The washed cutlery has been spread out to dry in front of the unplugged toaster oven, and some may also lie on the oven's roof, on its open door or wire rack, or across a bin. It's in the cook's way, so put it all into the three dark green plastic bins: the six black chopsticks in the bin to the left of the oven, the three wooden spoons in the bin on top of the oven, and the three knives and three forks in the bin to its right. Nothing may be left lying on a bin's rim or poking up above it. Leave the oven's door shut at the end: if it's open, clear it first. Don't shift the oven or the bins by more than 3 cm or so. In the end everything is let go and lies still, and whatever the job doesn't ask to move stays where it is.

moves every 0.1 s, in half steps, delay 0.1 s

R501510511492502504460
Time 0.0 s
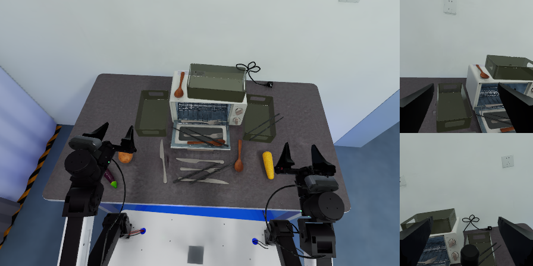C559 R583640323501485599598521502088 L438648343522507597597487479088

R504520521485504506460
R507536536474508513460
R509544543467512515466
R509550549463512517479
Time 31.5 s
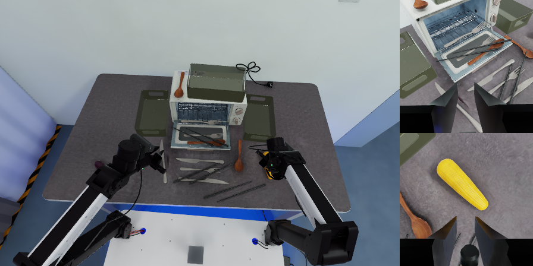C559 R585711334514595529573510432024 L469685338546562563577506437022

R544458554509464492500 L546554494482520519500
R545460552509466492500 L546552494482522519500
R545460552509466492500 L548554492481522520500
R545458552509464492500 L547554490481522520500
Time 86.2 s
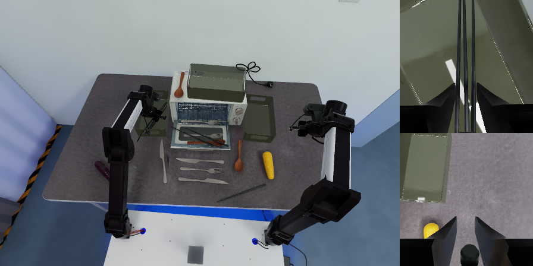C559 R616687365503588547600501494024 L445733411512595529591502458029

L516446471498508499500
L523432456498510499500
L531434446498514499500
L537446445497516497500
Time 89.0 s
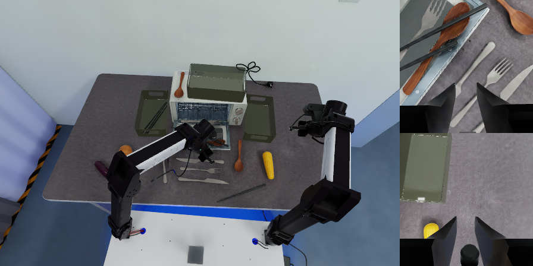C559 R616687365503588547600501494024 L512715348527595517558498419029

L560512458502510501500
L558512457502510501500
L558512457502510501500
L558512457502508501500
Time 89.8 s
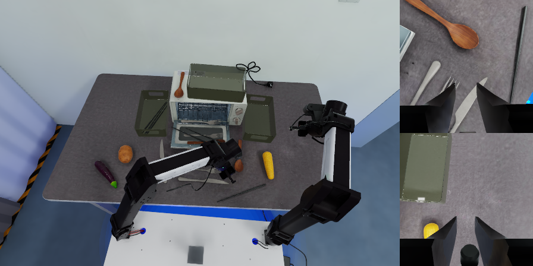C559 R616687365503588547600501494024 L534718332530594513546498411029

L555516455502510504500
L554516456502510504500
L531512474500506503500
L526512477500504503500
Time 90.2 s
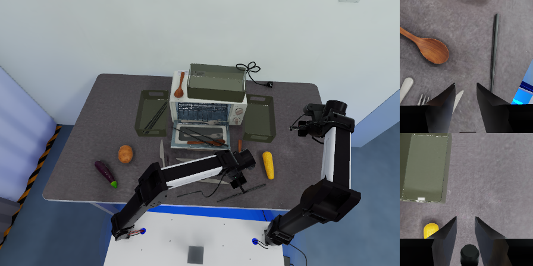C559 R616687365503588547600501494024 L545720323531594511539498408029

L530512476500504503500
L532514477500506503500
L519512480502506504500
L514510486
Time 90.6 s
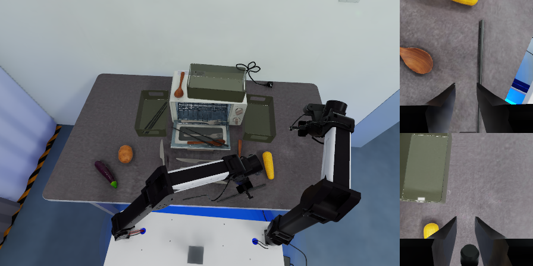C559 R616687365503588547600501494024 L551721319532594510536498407029

L514510489502502504500
L514512489
L512512489500504503500
L509510492
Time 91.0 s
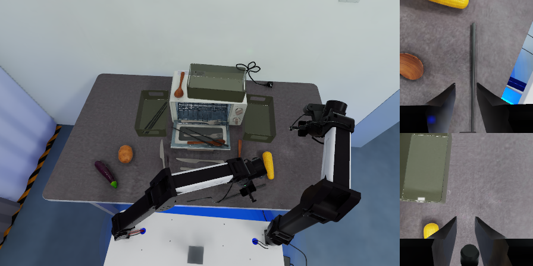C559 R616687365503588547600501494024 L554722316531594510534498406029

L511510493
L512512492502504504500
L510512490
L502510494
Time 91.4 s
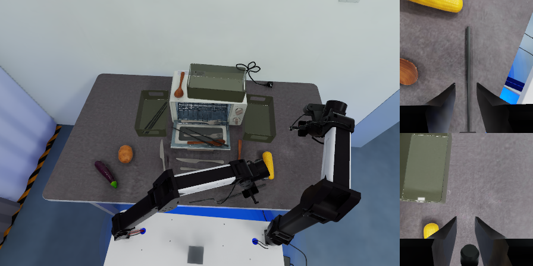C559 R616687365503588547600501494024 L557723315532594509533498406029

L498508499
L497508500
L497508500
L499506502
L499508502
L497508500
L497508500
L499508502
L499506502
L499506502
L499506502
L499508502
L497508500
L497508500
L502532501
L504550501
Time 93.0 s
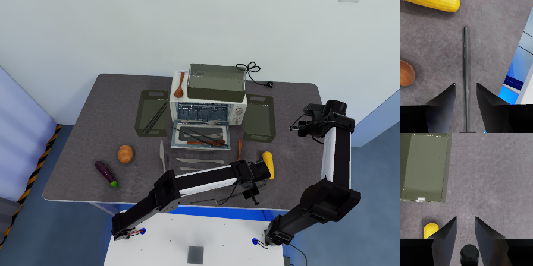C559 R616687365503588547600501494024 L557724314531595509532498405029

L507556501
L506538499
L504530501
L502528501
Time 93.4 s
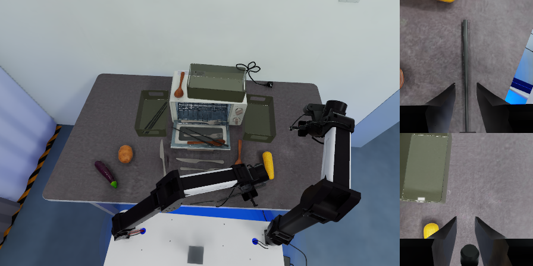C559 R616687365503588547600501494024 L558731314531595509532498405029

L502530501
L502528501
L499526502
L499526502
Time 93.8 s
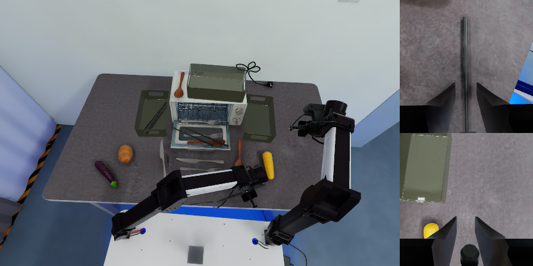C559 R616687365503588547600501494024 L558734314531595509532498405029

L499526502
L500524503
L499518502
L497516500
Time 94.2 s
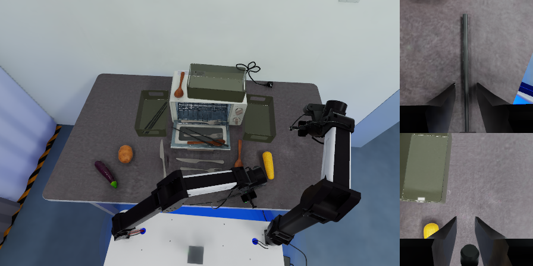C559 R616687365503588547600501494024 L558736314532594509532498405029

L497516500
L497516500
L494516501
L494516501
L497518500
L497518500
L496518499
L496516499
L494516501
L494518501
L496518499
L496516499500498503471
L494516501500498503471
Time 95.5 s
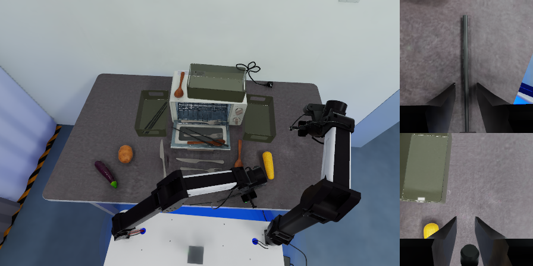C559 R616687365503588547600501494024 L558736315532594510533499405022

L495518496499500504484
L495518493
L495516493
L494516492498502506500
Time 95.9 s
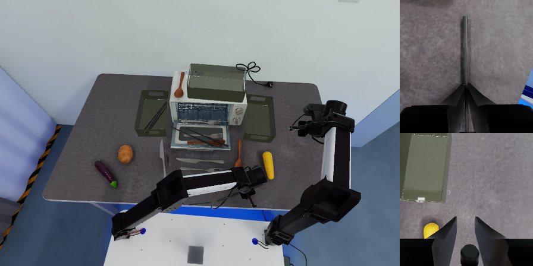C559 R616687365503588547600501494024 L558736316532594511533500406005

L494500492
L494484492
L495448493
L497416497
L497440497
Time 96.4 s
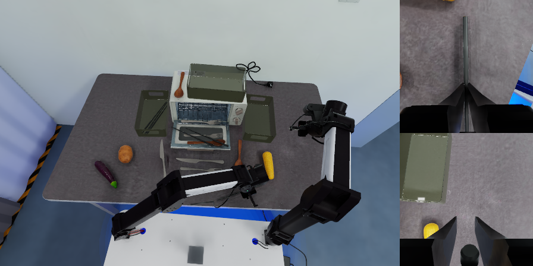C559 R616687365503588547600501494024 L559728315531594510533499406005

L493478496
L493504496
L497506497
L497506497
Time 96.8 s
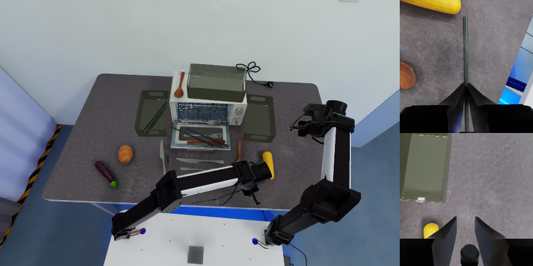C559 R616687365503588547600501494024 L558724315531595510533499406005

L498506499
L498506499
L498506499
L500506497
L500506497
L501504498
L500504500
L498504499
L498506499
